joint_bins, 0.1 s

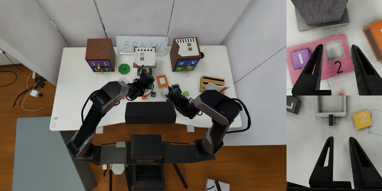R joints 39 106 -22 -30 -18 24, 267 -171 71, 53 11 -84, 17 -98 -3, 27. L joints -46 136 -75 -17 23 -24, 400 -14 60, 66 -21 -72, -24 -97 7, 46. Camera -10 8 983, 32 0 -95, -2 -100 0

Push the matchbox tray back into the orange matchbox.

130 139 135 97 123 124 69 129 131 126 121 118 139 120
